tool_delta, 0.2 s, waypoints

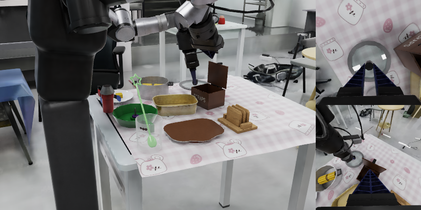R 208 295 1232, 33 66 67, 90 0 -44, 0. L 165 447 1393, 25 97 1, 1 0 -100, 25. Camera 495, 0 37 93, 100 1 0

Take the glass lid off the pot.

L499500507500500500475
